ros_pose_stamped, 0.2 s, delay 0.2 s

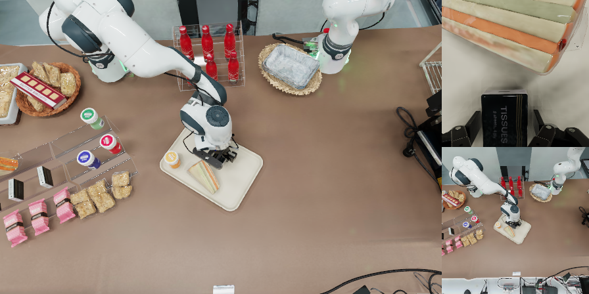R 475 515 15, -2 -2 -100, -58 -81 2, 70. Camera 863 541 1051, -38 -2 -92, 4 100 -4
pose: {position: {x: 0.4752, y: 0.5154, z: 0.0153}, orientation: {x: 0.952, y: -0.306, z: -0.006, w: 0.011}}
gripper: {position: 0.0697}

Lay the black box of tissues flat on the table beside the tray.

pose: {position: {x: 0.4793, y: 0.5191, z: 0.0140}, orientation: {x: 0.951, y: -0.308, z: -0.002, w: -0.001}}
gripper: {position: 0.0124}
